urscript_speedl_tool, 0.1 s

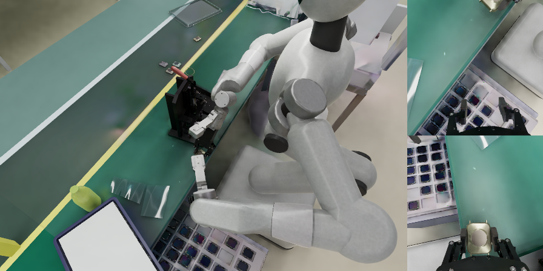R -13 855 475, -39 79 -48, -78 0 63, 37. L -12 839 284, -8 90 42, 98 0 19, 50. Camera 1231, 0 83 55, 100 0 0

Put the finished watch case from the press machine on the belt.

speedl(in_tool([0.000, 0.000, 0.000, 0.00, 0.00, 0.00]), a=5) # right
rq_move(255) # right
speedl(in_tool([0.000, 0.000, 0.000, 0.00, 0.00, 0.00]), a=5) # left
rq_move(73) # left
